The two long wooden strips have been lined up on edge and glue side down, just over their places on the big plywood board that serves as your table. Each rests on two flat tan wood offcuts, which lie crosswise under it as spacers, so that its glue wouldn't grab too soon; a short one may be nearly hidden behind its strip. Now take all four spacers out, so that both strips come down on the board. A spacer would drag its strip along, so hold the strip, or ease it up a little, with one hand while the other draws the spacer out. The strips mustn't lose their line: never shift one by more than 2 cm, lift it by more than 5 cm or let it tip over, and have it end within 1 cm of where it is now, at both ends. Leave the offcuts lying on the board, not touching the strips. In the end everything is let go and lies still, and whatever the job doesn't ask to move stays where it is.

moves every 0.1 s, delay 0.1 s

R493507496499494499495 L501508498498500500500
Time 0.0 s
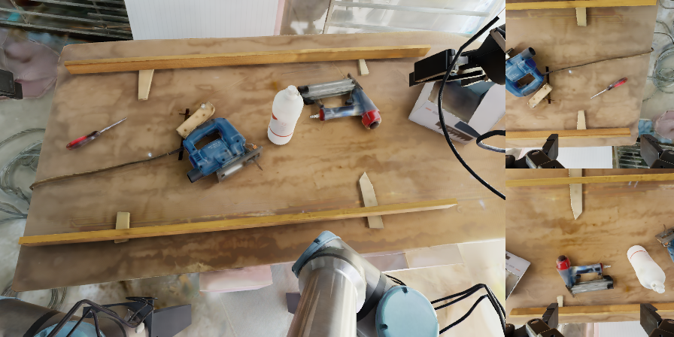C566 R585590331495589545400498493088 L413586315498588548400501494088

R485514492498489498495 L503516495496500500500
R471528485497481497489 L505530491493499499493
R459539479497475496489 L507542488490499499493
R446552472496470495483 L509557483488499499488
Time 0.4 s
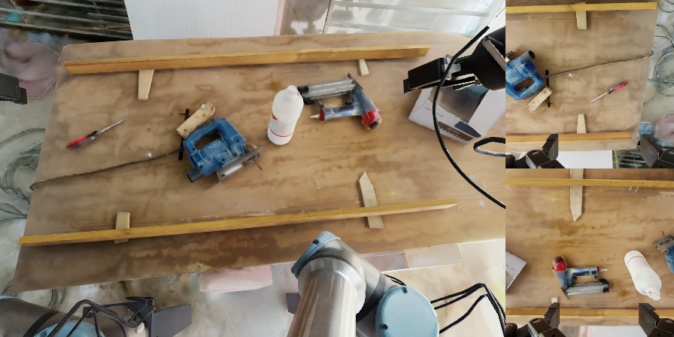C566 R582593329493590544401500485084 L413590314498589546400501494088

R437560467496466494486 L511568480486499499488
R431567464495462493480 L513577477485499499486
R428570462495459492483 L514582476484499499489
R427572460494456492477 L514585475483498499485
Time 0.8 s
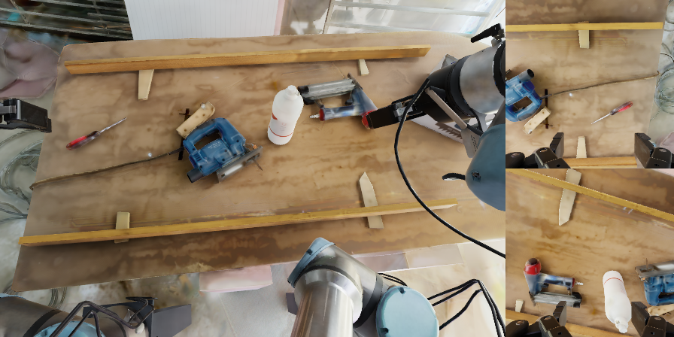C566 R568607322486592538409503459070 L416605310498593536400501493077

R426573459494454491482 L514586474482498499487
R426573459494452491486 L514587474481498499491
R426573459494452491490 L514588474481498499494
R426573459493452491500 L514588474481499499500
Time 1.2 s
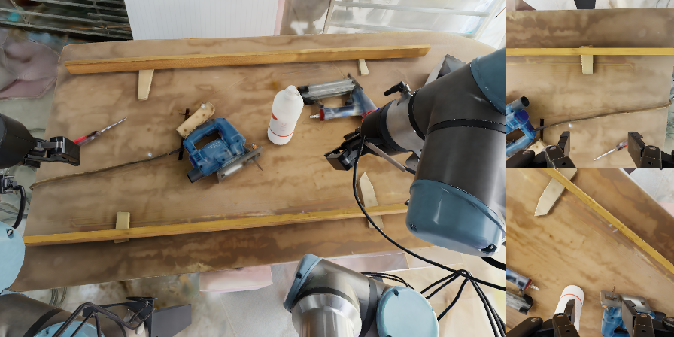C566 R548626311480595525435506425049 L419628303499598520400501491062

R426573458493453492500 L514589475482499498500
R426574458494455492500 L512587477482499498500
R427575458494456492500 L511586479483498498500
R432574461495460493500 L509581482484498499500
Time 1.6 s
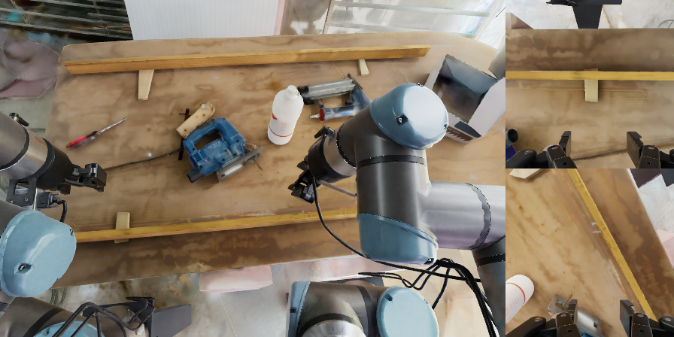C566 R530644302479597512468505405050 L423649298500600505400501490063

R437572463495462493500 L507575486485498499500
R446566468496467494500 L504566489487499499500
R454560472496470494500 L503558492488499499500
R465550478497479496500 L501547495492499499500
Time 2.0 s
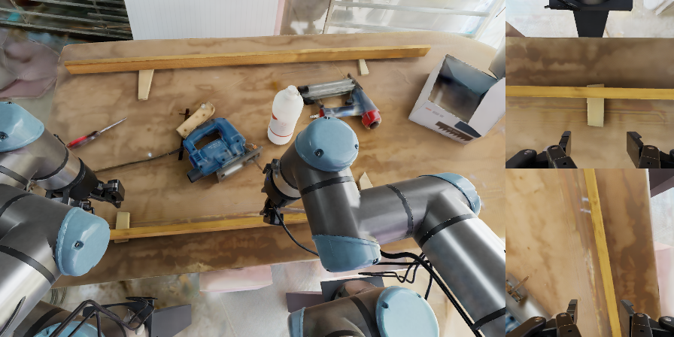C566 R515660294483598502499502400050 L424666295501600493401500489063

R473542483498486497500 L500538496495500500500
R482529489499492498500 L500526498
R489518493499496499500 L500516498
R494510496 L500509499
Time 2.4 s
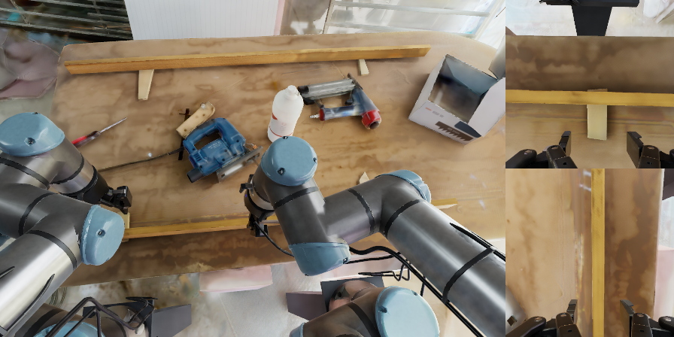C566 R509669291485599499510500400050 L424674294501599489401500488063

R497505498 L500505499
R499503499 L500503500
R500502499
hold
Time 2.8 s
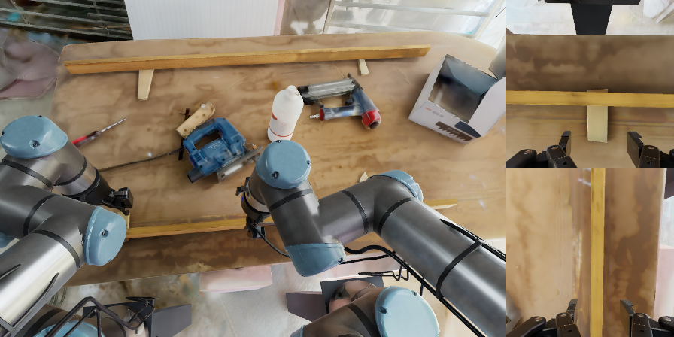C566 R508670290485599498511500401050 L424676294501599488401500489063

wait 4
R499506500 L499503500
R499512500 L499508500
R499522501 L499515500
R499530500 L498521500
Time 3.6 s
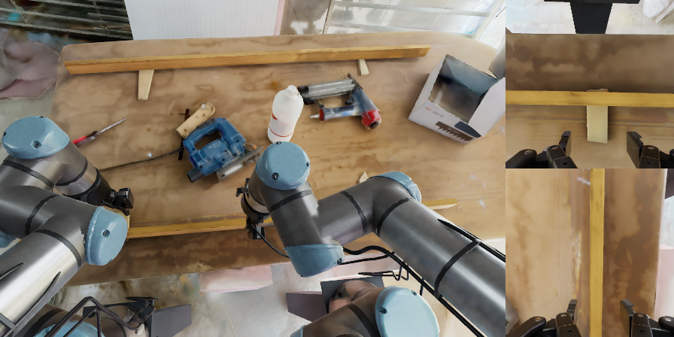C566 R508673290485599498511500401050 L424677294501599488401500489063

R499534500 L498525500
R499536500 L498528500
R500532500 L499528500
R500529500 L499527500
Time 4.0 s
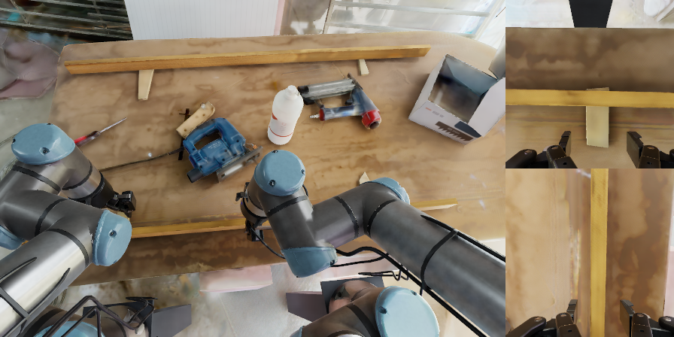C566 R508681290485599498511500401050 L424683294501599488401500489063

R500522500 L499524500
R500517500 L499521500
R500511500 L499517500
R500507500 L500513500
